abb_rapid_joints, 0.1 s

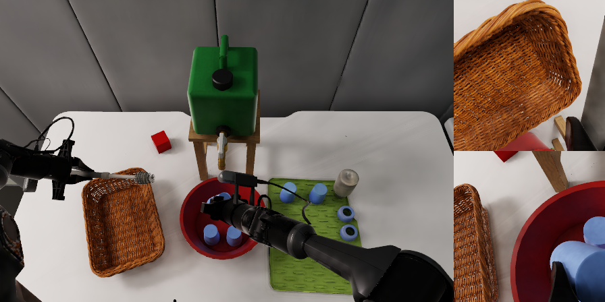R joints 47 102 -55 -29 9 75, 313 24 148, 52 43 -74, 11 -89 -44, 37. L joints 29 103 -74 -36 63 -38, 375 370 165, 29 -40 -87, 94 -4 34, 14. Camera -6 -23 896, 54 4 -84, 5 -100 -2
T_ROB_R: MoveAbsJ [47.0,101.9,-55.3,-29.5,9.2,75.1], vmax, fine, tool0;
T_ROB_R: g_MoveTo 37.4;
T_ROB_L: MoveAbsJ [29.5,102.7,-74.3,-35.7,63.2,-37.8], vmax, fine, tool0;
T_ROB_L: g_MoveTo 14.5;

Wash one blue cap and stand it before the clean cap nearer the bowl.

T_ROB_R: MoveAbsJ [39.8,101.4,-48.2,-29.3,-8.9,74.8], vmax, fine, tool0;
T_ROB_R: g_MoveTo 0.0;
T_ROB_L: g_MoveTo 0.0;
